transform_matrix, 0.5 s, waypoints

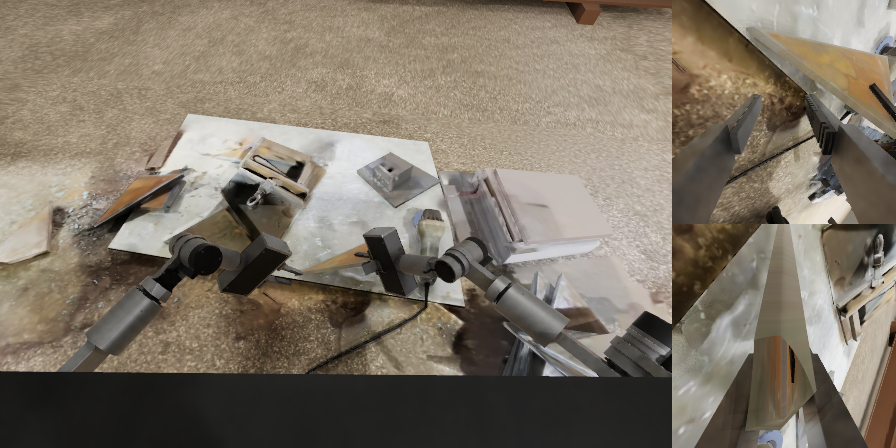R 588 -55 115, 50 48 -72, 62 38 69, 9. L 524 122 121, 21 -54 -82, 40 -71 57, 36. Base. Camera 148 -1 874, 59 1 -81, 1 -100 -1
right matrix: -0.603 0.622 0.500 0.588 0.790 0.378 0.482 -0.055 0.110 0.686 -0.719 0.115; gripper: 0.009
left matrix: 0.892 0.403 0.207 0.524 0.448 -0.714 -0.538 0.122 -0.069 0.572 -0.817 0.121; gripper: 0.036
base: 0.000 0.000 0.000

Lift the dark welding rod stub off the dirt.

right matrix: -0.561 0.615 0.554 0.593 0.828 0.414 0.379 -0.083 0.004 0.671 -0.742 0.198; gripper: 0.000
left matrix: 0.694 0.717 0.067 0.525 0.718 -0.683 -0.131 0.187 -0.048 0.139 -0.989 0.078; gripper: 0.030
base: 0.000 0.000 0.001
